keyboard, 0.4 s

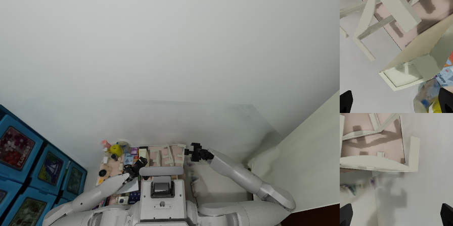R 142 1070 512, -39 78 49, 10 -49 87, 89. L -235 1086 421, 20 77 61, -60 59 -54, 89. Camera 1386, -2 76 65, 100 3 0

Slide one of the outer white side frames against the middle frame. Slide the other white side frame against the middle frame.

R> a18 k1 q17 l11 L> d24 w10 k4 e5 j4 x1
